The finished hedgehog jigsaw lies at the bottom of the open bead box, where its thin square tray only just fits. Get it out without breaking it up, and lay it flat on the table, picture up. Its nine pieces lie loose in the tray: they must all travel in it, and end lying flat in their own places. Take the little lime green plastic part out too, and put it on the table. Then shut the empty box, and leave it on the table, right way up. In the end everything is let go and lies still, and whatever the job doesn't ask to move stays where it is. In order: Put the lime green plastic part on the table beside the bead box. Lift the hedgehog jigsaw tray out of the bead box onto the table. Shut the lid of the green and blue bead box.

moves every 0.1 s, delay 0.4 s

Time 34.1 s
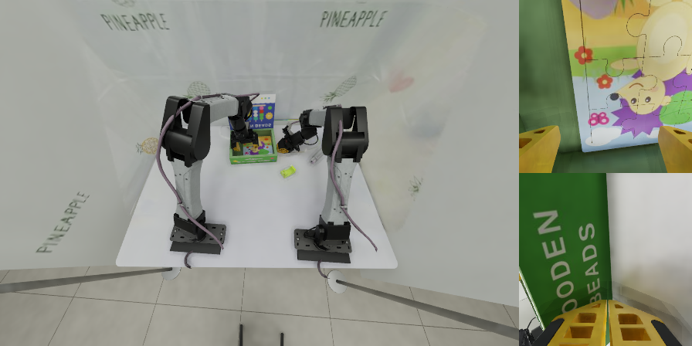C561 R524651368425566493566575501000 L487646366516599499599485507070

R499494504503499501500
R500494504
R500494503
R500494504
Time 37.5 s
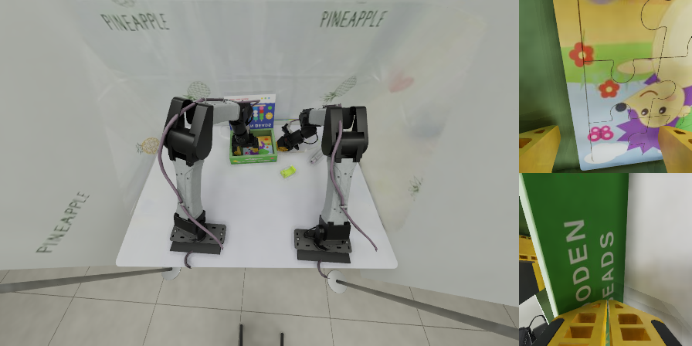C561 R523649369424564494564577504000 L487651365515599498599485507070

R500499500 L504497504502500499500
R499499500 L507498503502501498500
R497499500 L512498502502502498500
R496499499 L517499501502502497500
R495499499 L521500502502503496500
R493499498 L522500502502502496500
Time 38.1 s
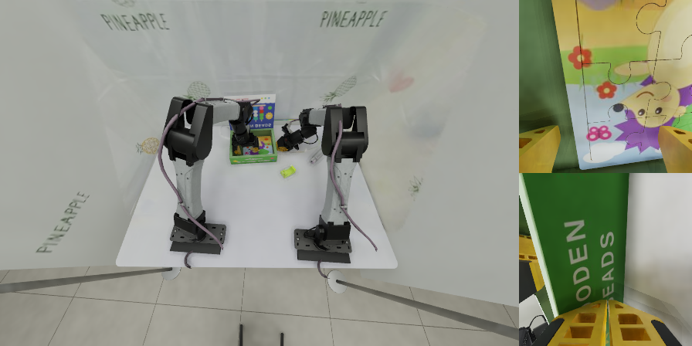C561 R523649369423564494564577504000 L488650366515599498599485507070

R492499498 L520501503501502496500
R491499498 L522501503501503495500
R491499498 L521498502501504495500
R491499498 L521495501501504494500
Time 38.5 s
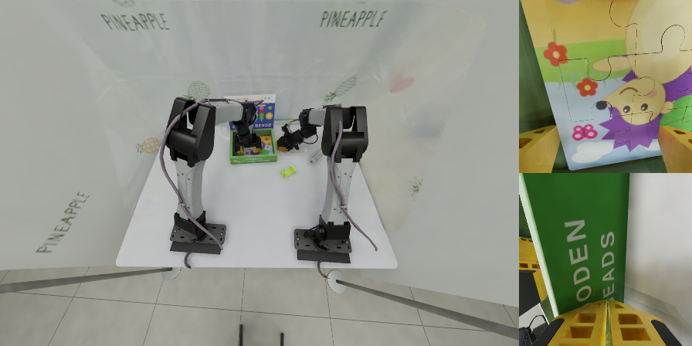C561 R523649369423564494564577504000 L491650365516599499599484505070

R491499498 L521492501501504493500
R491499498 L521488501501504493500
R491499498 L521485501501505493500
R491499498 L521483501502506493500
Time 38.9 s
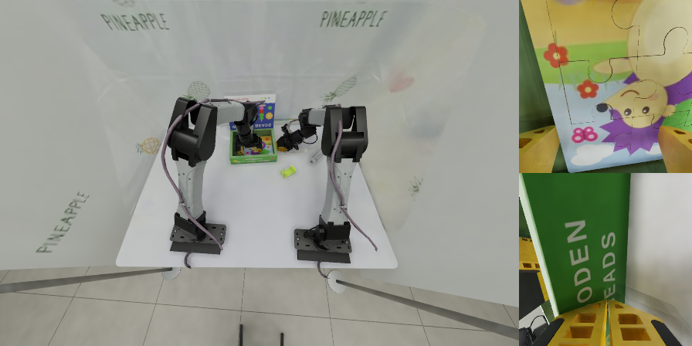C561 R522649369424564494564577503000 L491651365514599499599486505070

R492499497 L522483500504507493500
R492498497 L522482499506508493500
R492498497 L522479498509510492500
R492498497 L522476497512511492500
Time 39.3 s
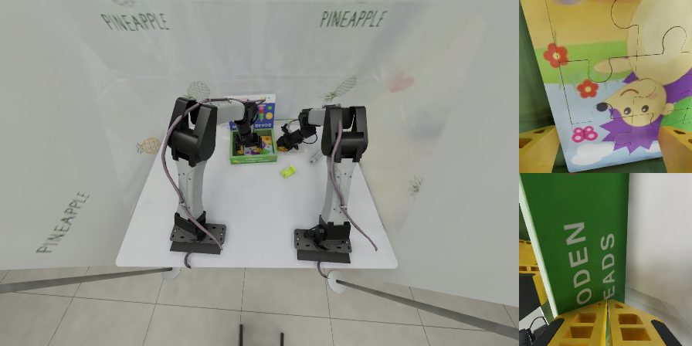C561 R522649370424565495565576503000 L491650365514599498599486505070

R492498497 L523470495519515490500
R492498497 L524466494524518490500
R492498496 L524464492529522488500
R492498496 L524466491531525487500
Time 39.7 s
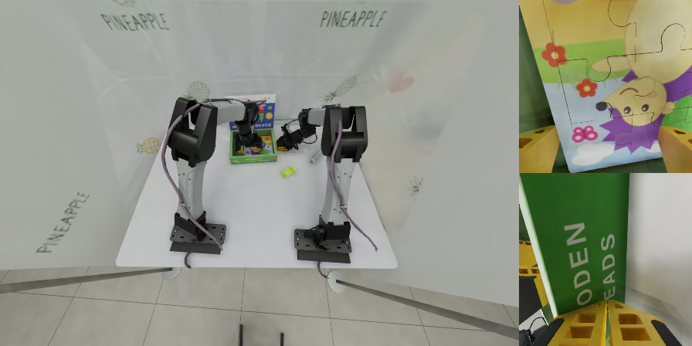C561 R522649370424565495565576503000 L491650365513599502599487501070

R492498495 L524469489531528485500
R492498495 L523472488531529484500
R492498494 L523475486528530484500
R491498494 L522477485525530483500
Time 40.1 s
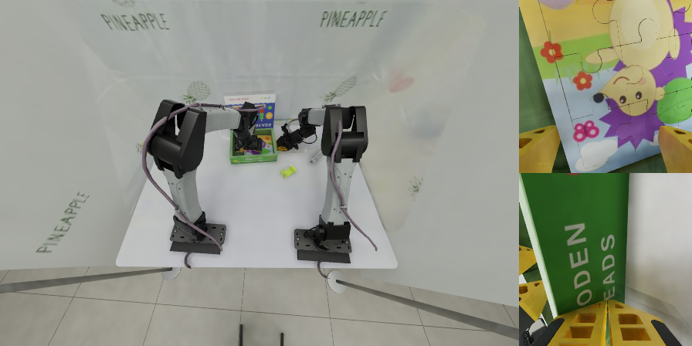C561 R522649370425566495565576503000 L491646365517596523598485488070

R492498494 L523478486518526484500
R491498494 L523479487513522486500
R491498494 L524479488507518487500
R491498494 L524479489504515487500
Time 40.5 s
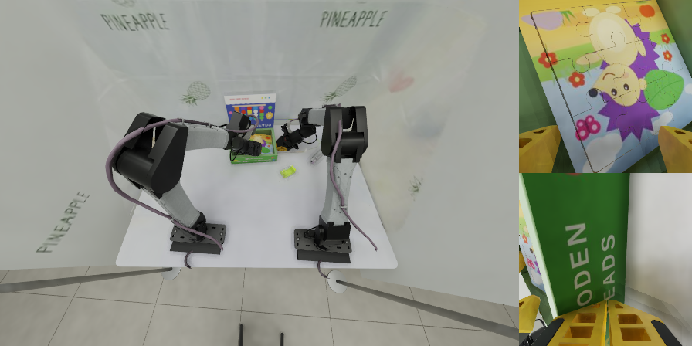C561 R522649370425566496566575504000 L491642364532581549593484466070

R492498494 L525477491501507485500
R492498494 L527476493498500482500
R492498494 L527473497495487476500
R492498494 L528472500493477473500
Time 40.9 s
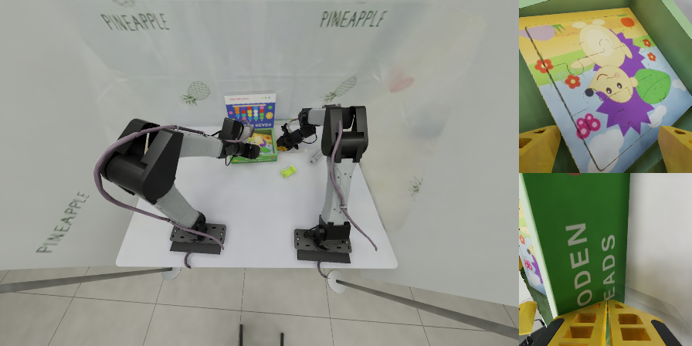C561 R522649370425566496566575504000 L491641363542574553588482455070

R492498494 L526472500493474470500
R492498494 L525472500493475469500
R494498494 L524474497492484469500
R496498495 L524475495491491470500
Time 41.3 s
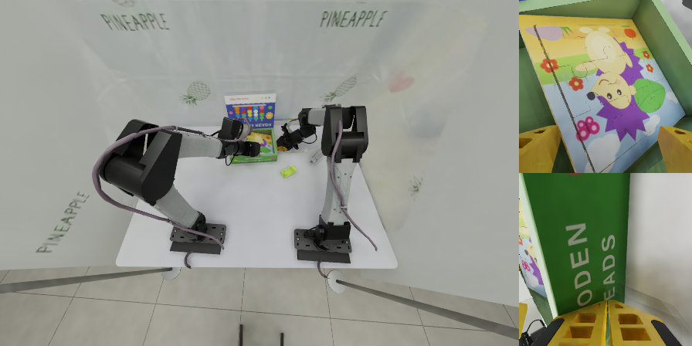C561 R522649370425566496566575504000 L492639365541571557591473468070

R498498495 L525476493490499471500
R499498495 L525476492489504470500
R501498496 L520475495489508473500
R503498497 L512474500490508477500
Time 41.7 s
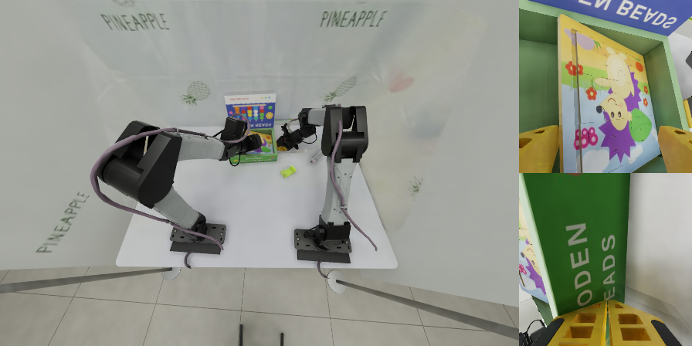C561 R522649370425566496566575504000 L492635367536566566589454498070

R503498497 L506475503491511480500
R503499498 L506478503491514482500
R503499499 L505483502491516484500
R504499499 L506485501492518486500
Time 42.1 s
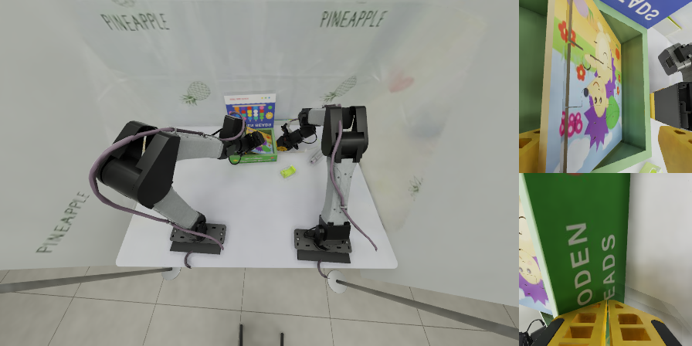C561 R522649370425566496566575504000 L498633365554564555573432507070

R503499499 L505485501495516488500
R504499499 L505484502499514490500
R504499499 L503486502502510493500
R503500499 L502488503504507495500
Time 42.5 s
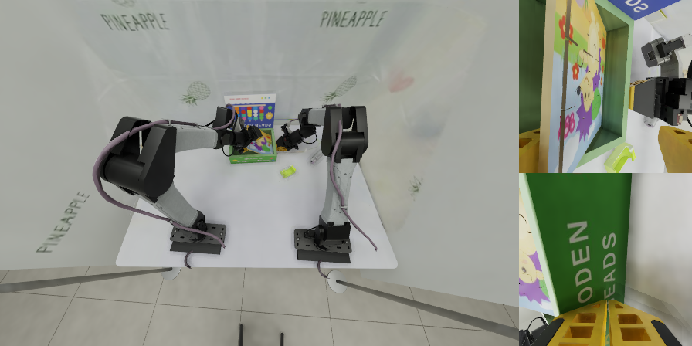C561 R522649370424565495565576504000 L498630365568562538563424511070

R504499499 L500490504504504497500
R504499499 L499491505504503498500
R504499499 L498491505504502498500
R504500499 L498492506504502498500
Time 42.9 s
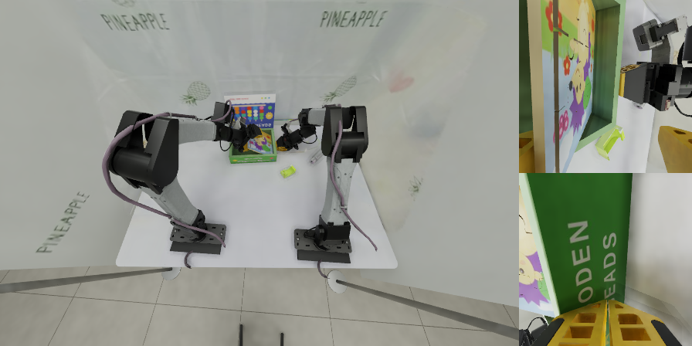C561 R522649370424565495565576504000 L500629364576559528559420509070

R504500499 L498492506503501498500
R504500500 L498492506503501498500
R504500500 L497492506504501498500
R504500500 L497492506504501499500
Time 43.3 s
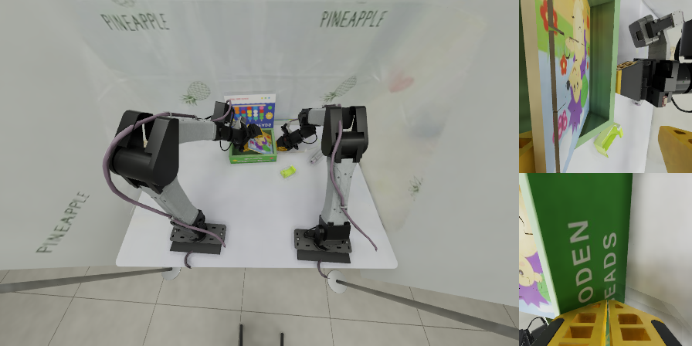C561 R522649369424565495565576504000 L500628364577558527559419508070

R504500501 L497493506503501499500
R503500502 L498493506504501499500
R502501502 L498493506504501499500
R503501502 L498493506504501498500
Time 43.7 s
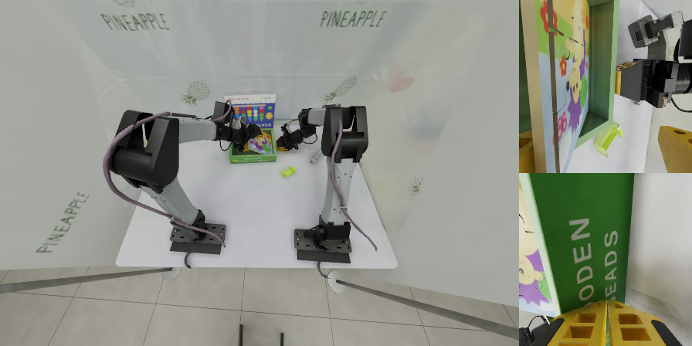C561 R522648369424565494565576504000 L500628364577558527558419508070

R503501502 L497493506504501498500
R503501502 L497493506504501499500
R503501502 L497493505503501499500
R503501502 L497493505503501499500
R503501502 L497493506504501499500
R502501502 L498493506504501499500
R501501502 L497493506504501499500
R501501502 L497493506504501499500
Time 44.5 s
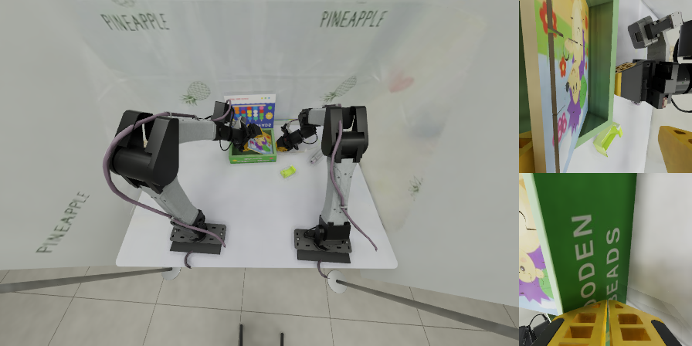C561 R522648369424564494564577504000 L500628364577558527558419508070

R501501502 L497493506504501499500
R501501502 L497493506504501499500
R501501502 L498493506504501498500
R501501502 L498493505503501498500
R501502502 L499495504
R501502502 L500496503
R501502501 L500497503
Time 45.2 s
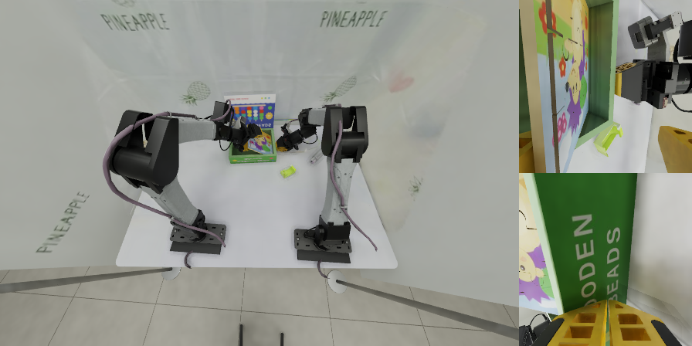C561 R522648369424564494564577504000 L500628364577558527558419507070

R501502501 L500497502
R501502501 L499498503502500500494
R501502501 L498499503502500500494
R501502501 L495502503501500500488
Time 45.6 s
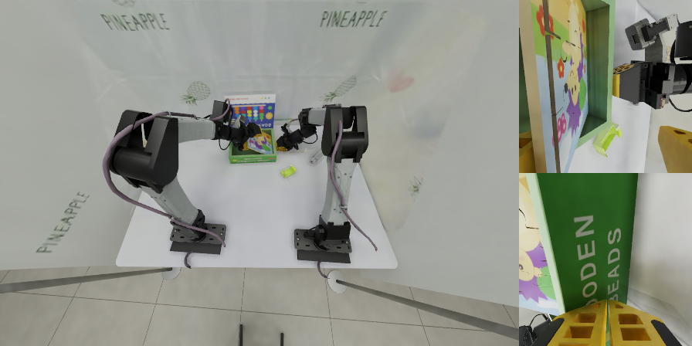C561 R522648369423564494564577504000 L500627365578557528558418506070

R501502501 L493505503501501500488
R501502501 L491509502501501499488
R501502501 L491510501502502499488
R501503500 L491510500501502499488
R501503500 L491513497500502500488
